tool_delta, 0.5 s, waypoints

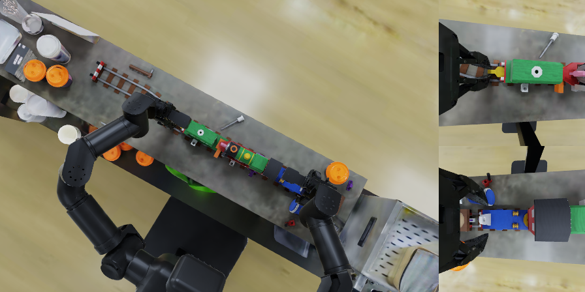R 334 1367 -60, 0 100 -1, 46 0 89, 81. L -184 1409 210, 19 98 -9, -45 1 -89, 19. Camera 1438, 0 100 8, 100 0 0

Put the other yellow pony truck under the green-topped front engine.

R500500500500500500501 L489500496500501500483
